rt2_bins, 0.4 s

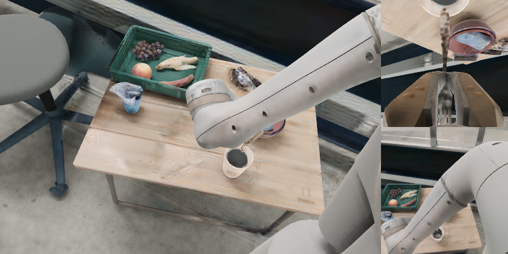R 407 6 228, 49 -50 -71, 72 69 1, 10. Camera -64 182 859, 57 -1 -82, 16 -98 12

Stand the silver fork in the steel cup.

0 126 127 126 128 128 128 255
